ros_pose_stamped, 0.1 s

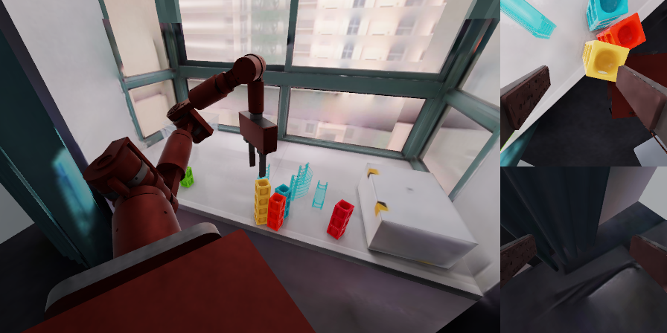R 613 -404 -99, 76 1 -65, 1 -100 0, 94. L 384 504 220, 2 -4 -100, -11 -99 3, 64. Base. Head 58 33. Camera 78 45 589, 43 71 -55, 86 -52 0
right_pose: {position: {x: 0.6129, y: -0.4045, z: -0.0992}, orientation: {x: -0.908, y: -0.005, z: -0.418, w: 0.001}}
right_gripper: {position: 0.0940}
left_pose: {position: {x: 0.3836, y: 0.5037, z: 0.2203}, orientation: {x: 0.998, y: -0.052, z: 0.013, w: 0.017}}
left_gripper: {position: 0.0635}
base: {forward: 0.0000, left: 0.0000, turn_left: 0.000}
head: {pan: 1.019, tilt: 0.573}

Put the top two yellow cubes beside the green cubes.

right_pose: {position: {x: 0.6129, y: -0.4047, z: -0.0991}, orientation: {x: -0.908, y: -0.005, z: -0.418, w: 0.001}}
left_pose: {position: {x: 0.3785, y: 0.4838, z: 0.2252}, orientation: {x: 0.990, y: -0.141, z: 0.004, w: 0.006}}
left_gripper: {position: 0.0640}
head: {pan: 1.017, tilt: 0.573}
